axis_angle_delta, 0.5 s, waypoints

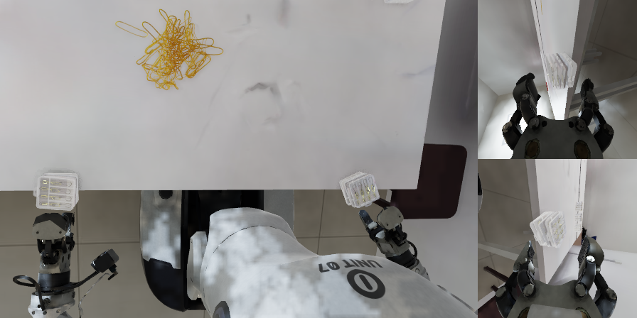R 48 -306 63, 82 46 -35, 40 -1 92, 89. L 45 418 45, 94 -3 -33, -33 0 -95, 86. Camera 298 186 745, -17 -20 -96, 5 -98 20

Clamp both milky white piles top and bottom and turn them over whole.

right position: 0.6 0.6 -2.9; rotation: -0.32 -0.93 -0.19 11.4; gripper: 8.5
left position: 0.7 0.7 -1.5; rotation: 0.05 -0.98 0.18 10.1; gripper: 8.5
